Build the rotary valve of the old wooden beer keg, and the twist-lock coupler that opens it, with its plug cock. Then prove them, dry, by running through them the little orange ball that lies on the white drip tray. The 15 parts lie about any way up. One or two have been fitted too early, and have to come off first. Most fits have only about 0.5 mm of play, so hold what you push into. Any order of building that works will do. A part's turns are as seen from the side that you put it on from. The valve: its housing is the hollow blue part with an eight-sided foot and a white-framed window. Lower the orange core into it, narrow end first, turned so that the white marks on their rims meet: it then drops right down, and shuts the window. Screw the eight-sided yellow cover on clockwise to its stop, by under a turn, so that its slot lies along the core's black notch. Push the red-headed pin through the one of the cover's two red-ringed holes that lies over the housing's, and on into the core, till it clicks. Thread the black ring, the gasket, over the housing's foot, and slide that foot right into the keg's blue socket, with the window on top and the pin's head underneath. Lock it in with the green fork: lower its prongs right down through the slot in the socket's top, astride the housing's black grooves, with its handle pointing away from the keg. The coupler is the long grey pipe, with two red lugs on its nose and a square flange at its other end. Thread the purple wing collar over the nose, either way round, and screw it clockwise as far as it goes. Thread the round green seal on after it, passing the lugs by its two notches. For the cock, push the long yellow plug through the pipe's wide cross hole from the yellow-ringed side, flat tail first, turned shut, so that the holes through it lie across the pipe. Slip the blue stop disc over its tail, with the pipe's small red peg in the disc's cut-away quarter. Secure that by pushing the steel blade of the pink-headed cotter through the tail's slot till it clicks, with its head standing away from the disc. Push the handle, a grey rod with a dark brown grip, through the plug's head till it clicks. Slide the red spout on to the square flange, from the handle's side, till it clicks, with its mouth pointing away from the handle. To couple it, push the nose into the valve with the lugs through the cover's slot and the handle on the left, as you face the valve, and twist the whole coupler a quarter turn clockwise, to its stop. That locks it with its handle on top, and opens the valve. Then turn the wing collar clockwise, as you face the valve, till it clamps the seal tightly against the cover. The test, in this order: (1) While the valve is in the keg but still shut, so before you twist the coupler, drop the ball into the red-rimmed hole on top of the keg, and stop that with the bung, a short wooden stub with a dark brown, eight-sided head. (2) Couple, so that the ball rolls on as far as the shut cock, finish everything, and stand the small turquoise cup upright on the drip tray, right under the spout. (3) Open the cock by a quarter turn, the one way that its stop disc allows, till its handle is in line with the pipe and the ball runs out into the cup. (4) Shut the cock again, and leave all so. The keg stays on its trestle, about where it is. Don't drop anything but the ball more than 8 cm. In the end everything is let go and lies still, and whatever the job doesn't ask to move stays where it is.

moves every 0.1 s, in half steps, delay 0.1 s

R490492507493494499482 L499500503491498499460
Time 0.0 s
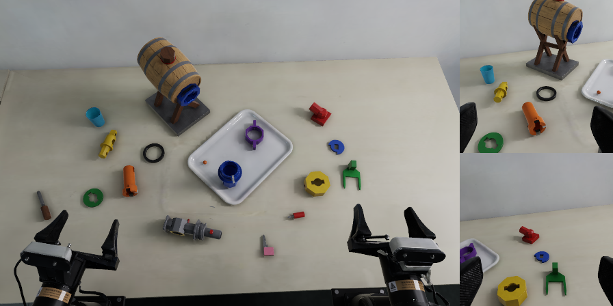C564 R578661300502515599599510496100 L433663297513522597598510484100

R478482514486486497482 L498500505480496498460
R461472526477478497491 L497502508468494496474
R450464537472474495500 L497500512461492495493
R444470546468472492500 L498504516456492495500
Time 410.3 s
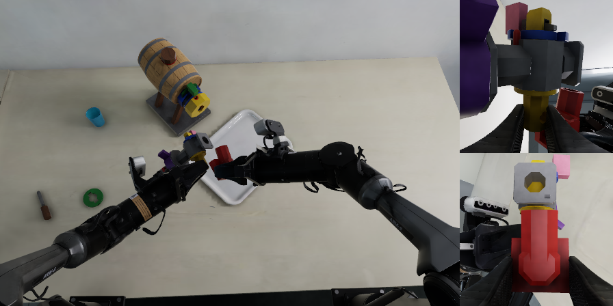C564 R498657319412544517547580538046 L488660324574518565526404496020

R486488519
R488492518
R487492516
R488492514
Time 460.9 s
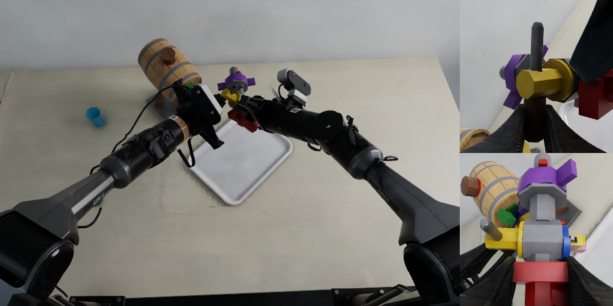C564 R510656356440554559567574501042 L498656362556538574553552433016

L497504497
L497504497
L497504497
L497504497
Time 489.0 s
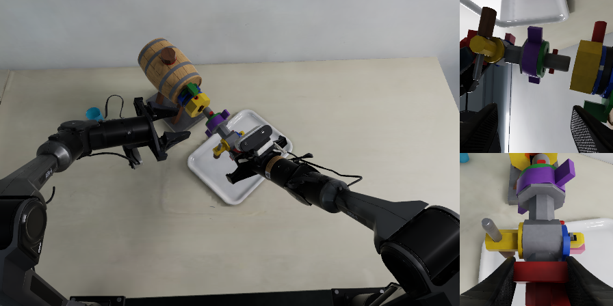C564 R507683344447556563578504562042 L474667352583541538459498591065

L498496501
hold
hold
hold
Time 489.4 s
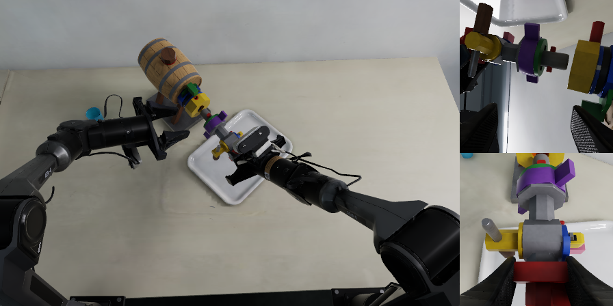C564 R506683343446557562576502564042 L474667353583541539458499591065

hold
hold
hold
R500496504502500504490
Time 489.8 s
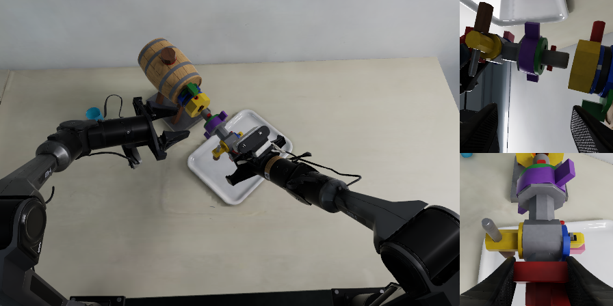C564 R506684343446557562577502564042 L474667353583540539458499591065

R497494508503496503490
R497494508503496503490
R496496506
R497498503
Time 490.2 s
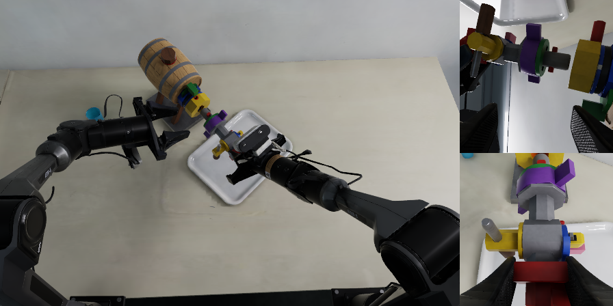C564 R506683344446556562576502565042 L474667353583540539458499591065

hold
hold
hold
hold
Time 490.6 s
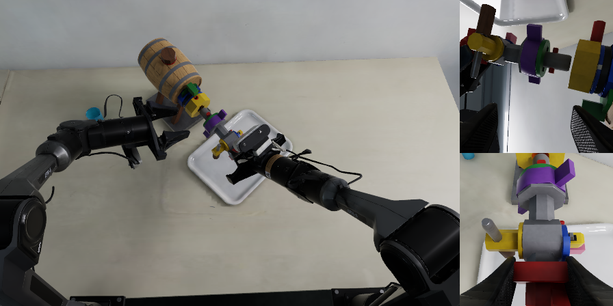C564 R506683344445556562576502566042 L474667353583540539458499591065

hold
hold
hold
hold
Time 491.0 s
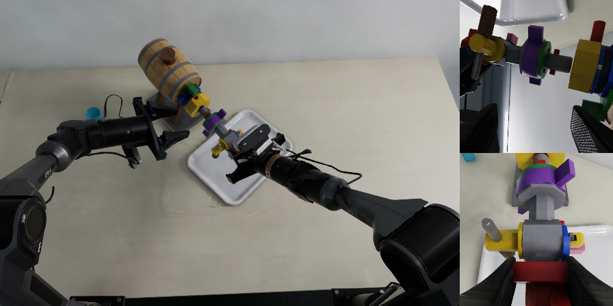C564 R506683345444555562575502566042 L474667353583540539458499591065

hold
R499500498
R496500502
R493500505
R492498506
R490498507
R493498503
R494500501
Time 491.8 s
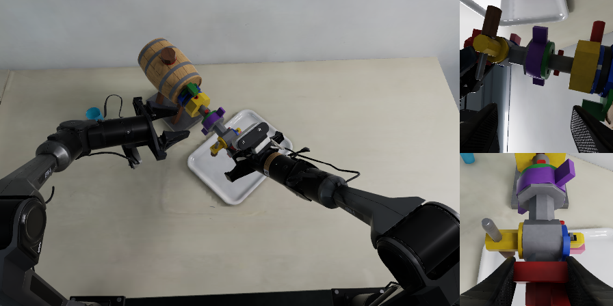C564 R505683346444555562575502566042 L474667353583540539458499591065

R497500499
hold
R495496504
R493494509
R488494514498500496490
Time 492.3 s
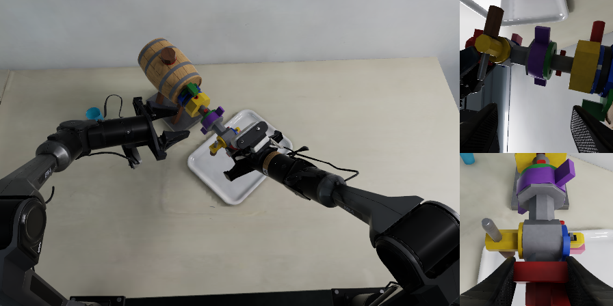C564 R505683346444555562575502566042 L474667353583540539458499591065

R487494514
R487494514
R488496514
R493496509
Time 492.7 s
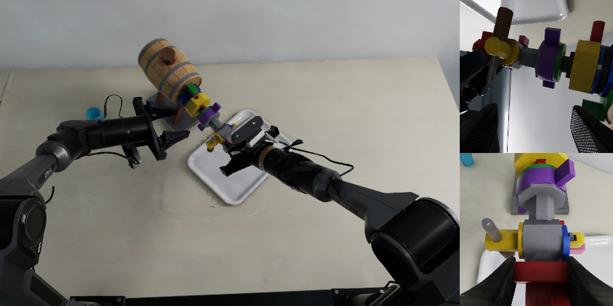C564 R502682349445556562575502566042 L474667353583540539458499591065

R494498507
R494498507
R492498508
R493498509
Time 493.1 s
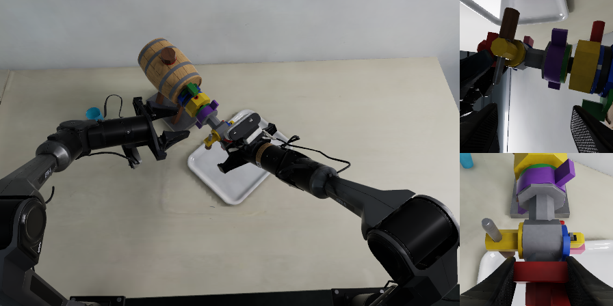C564 R501681350445556562575502566042 L474667353583540539458499591065

R496498506
hold
hold
hold
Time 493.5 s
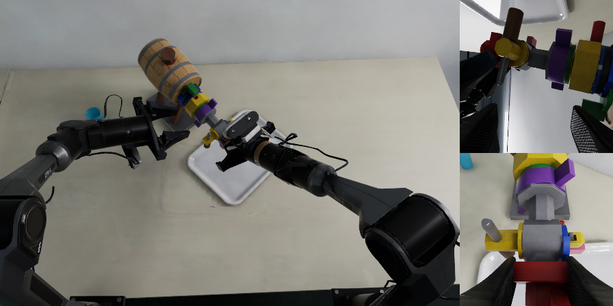C564 R500681351445556562575502566042 L474667353583540539458499591065

R500500500496498502490
R501500502492498506490
R503500501490498511490
R503500501488496514490
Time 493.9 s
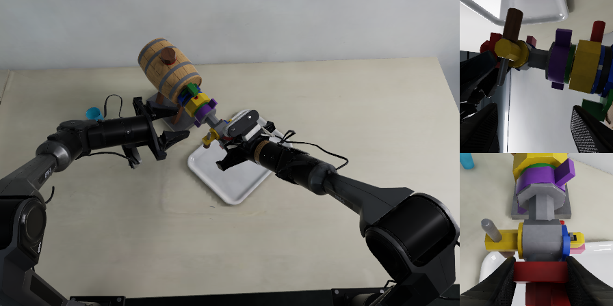C564 R500681351444557561575503566042 L474667353583540539458499591065

R501500502486496517490
R503500503481496521490
R503500503477494527490
R503500503472494532490
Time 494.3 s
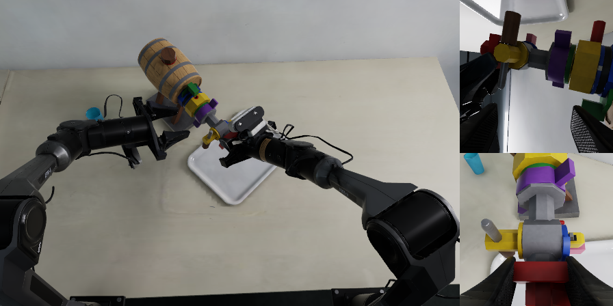C564 R500681351437556554572517567042 L474667353583540539458499591065

R504498505470492532490
R504498505469492533490
R504498505469492535490
R504498505469494535490
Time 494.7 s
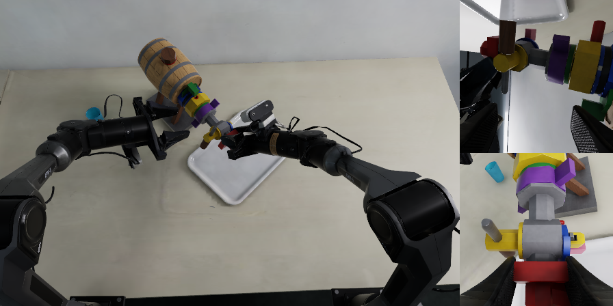C564 R501681352425551542564540566042 L474667353583540539458499591065

R504500505469494535490
R504500505469494535490
R502500506469494535490
R502500506469494533490
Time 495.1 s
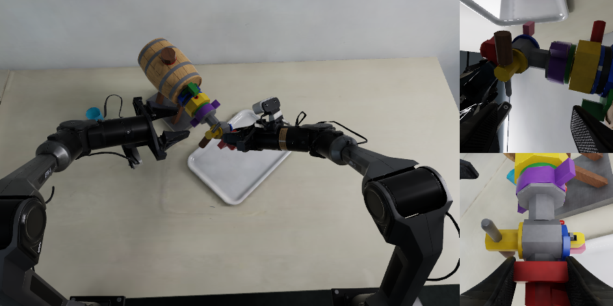C564 R501681352414542530551562559042 L474667353583540539458499591065

R502498504479496522490
R502498504488500514490
R502498504496502506490
hold
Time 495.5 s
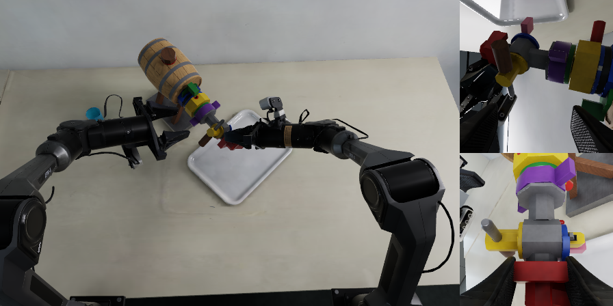C564 R502681353409535523542574553042 L474667353583540539458499591065

hold
hold
R502500504499502503514
R501500502499502503514
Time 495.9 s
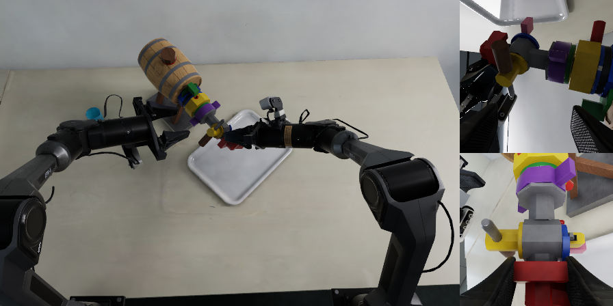C564 R502681353409534523541574553043 L474667353583540539458499591065

R501500502500502500510
R501508497
R503512497
R503510497
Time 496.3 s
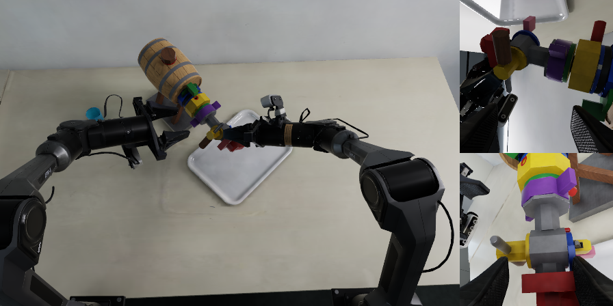C564 R501679353408532524540575552055 L474667353583540539458499591065

R503510497
R516506491 L488488497504498498500
R531502487500498496500 L473476492507498495500
R554488483501500493507 L477480492505498496500
R570474481504502494507 L488490492
R551472482512508486500 L498500494
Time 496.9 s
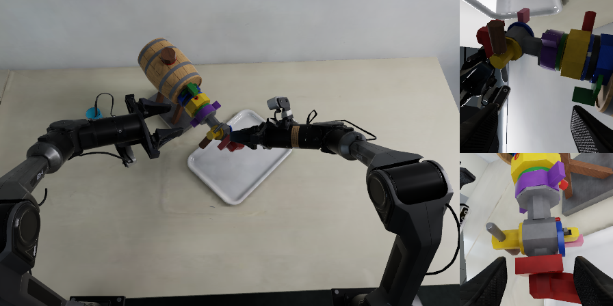C564 R507679352410535525543574552060 L471664353583538541457497590065

R525478487517514479500 L499504494
R505484491525518472500 L501504493
R497486493528518468500 L501504493
R492482492530516468500 L502504495
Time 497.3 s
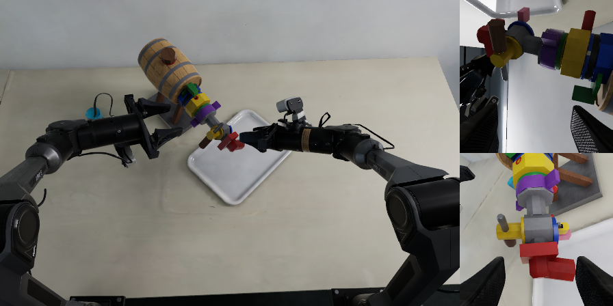C564 R512676350417542535555562556061 L471664352583538541457497590065

R494478492530516468500
R493476490530514468500
R493474490531512467500
R493476488531510465500
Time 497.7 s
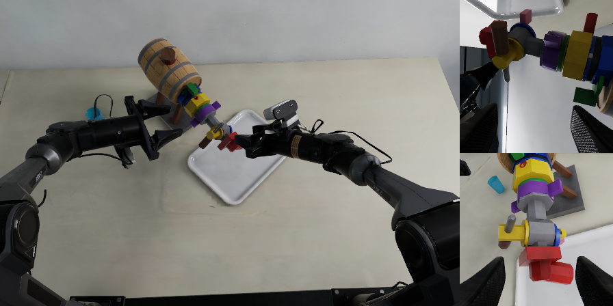C564 R511672348428549549569540561061 L471664352583538541457498590065

R493476488528510464500
R492478486527510462500
R494480485527510462500
R494484487526508460500
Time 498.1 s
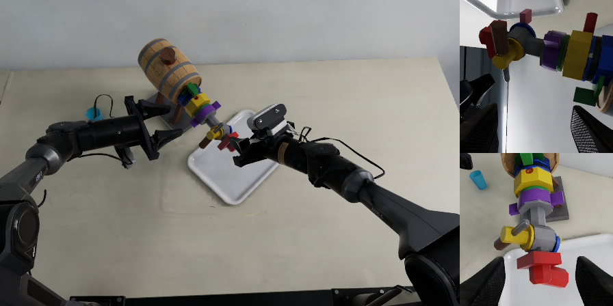C564 R508668346441553560577515562061 L471664352583538541457498590065

R495488489524508459500
R495494493523510457500
R495494498520512456500
R491498499517514458500
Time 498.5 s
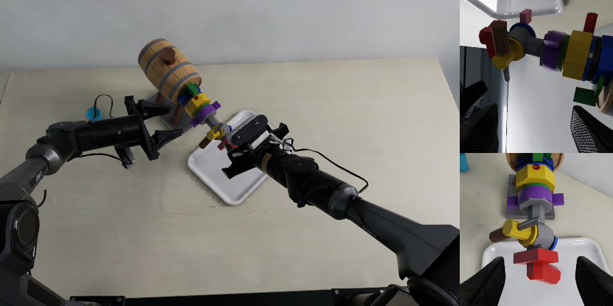C564 R506667343455556569579488561061 L471664352583538541457498590065

R491510499514514457500
R490524502513514455500
R491530504513514455500
R492532506514516457500
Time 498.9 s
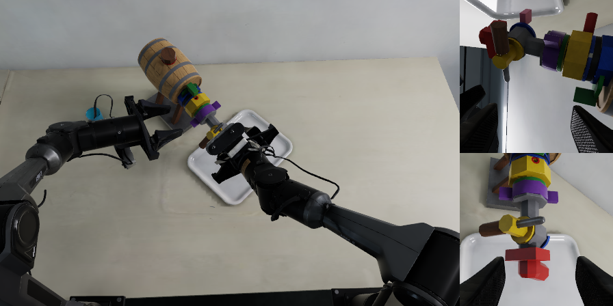C564 R504669342473559576576465554061 L471664352583538541457498590065

R492530506514514461500
R494522507513510468500
R494518507511508476500
R496514506509508481500
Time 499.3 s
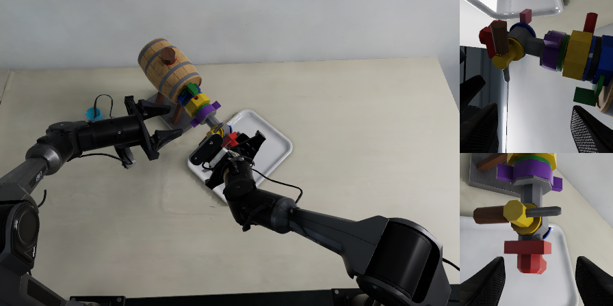C564 R502675342489558580571448548061 L471664352583538541457498590065

R496512506508506483500
R496512506508506483500
R496512506508506483500
R495512504509506485500
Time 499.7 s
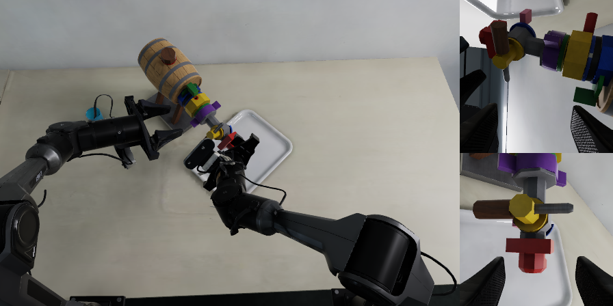C564 R502678343498556583567439543061 L471664352583538541457498590065

R497506503507504491500
R497500503506502493500
R498494505
R498494505
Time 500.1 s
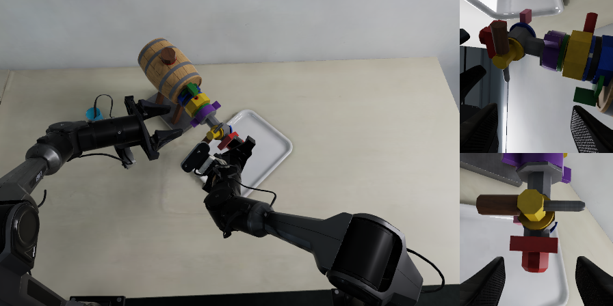C564 R501680343501555583564435542061 L471664352583538541457498590065

R497496503
R499496503
R499496503
hold
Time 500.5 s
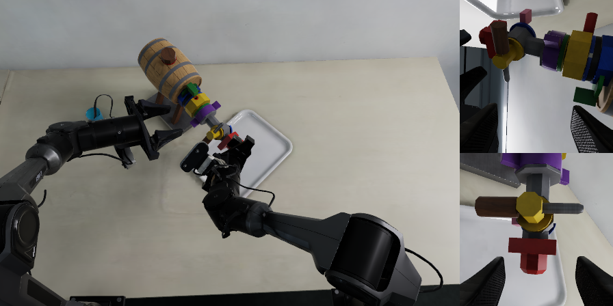C564 R501679343502554584563434541061 L471664352583538541457498590065

hold
hold
hold
R501512513504502500500
R500522526508502499500
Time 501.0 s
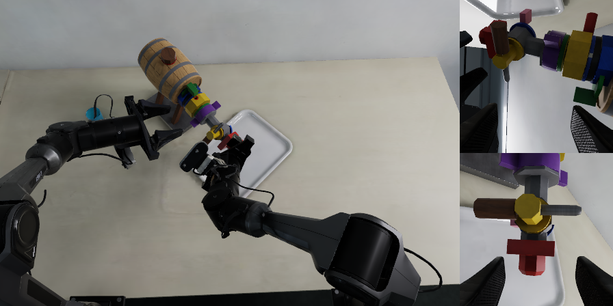C564 R501679344502553585563434540061 L471664352583538541457498590065

R502518525506502499500
R507518527506504499500
R507514527506504499500
R506516528508504499500
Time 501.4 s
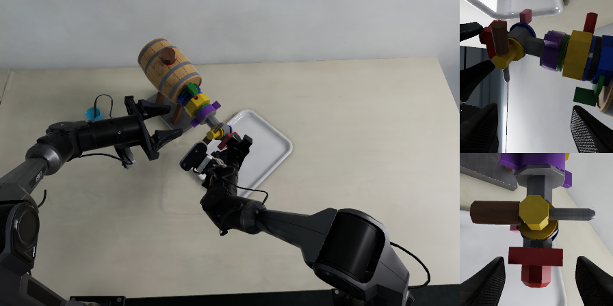C564 R501683347503550587563431537061 L471664352583538541457498590065

R506514524506504499500
R507510521506504499500
R507506517
R509504516
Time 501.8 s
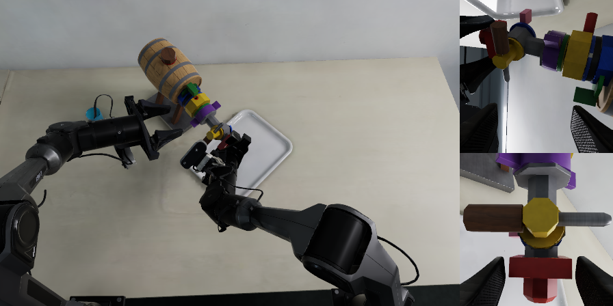C564 R500686350505547588562430534061 L471664352583538541457498590065

R507506517504502498500
R507508517504504498500
R506508515
R507504510
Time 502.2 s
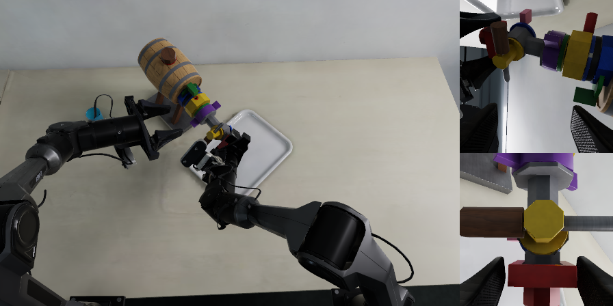C564 R500687352505545589562429533061 L471664352583538541457498590065

R508500508
R509498507
R509498505
R506498504
